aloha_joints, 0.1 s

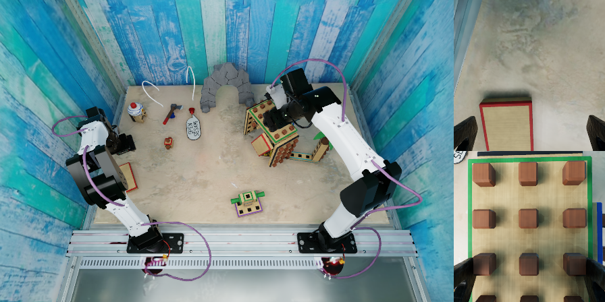R joints 25 96 101 -64 -4 -6, 370 -122 249, 43 28 -86, 53 -85 -2, 77. L joints 27 104 78 -55 2 2, 332 468 78, 15 5 -99, 41 -91 2, 86. Camera -152 25 943, 49 2 -87, 0 -100 -2
[0.472, 1.814, 1.370, -0.962, 0.028, 0.040, 0.95, 0.432, 1.674, 1.758, -1.114, -0.077, -0.106, 0.85]

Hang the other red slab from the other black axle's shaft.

[0.514, 1.859, 1.423, -1.091, 0.018, 0.084, 0.96, 0.432, 1.674, 1.758, -1.114, -0.077, -0.106, 0.40]
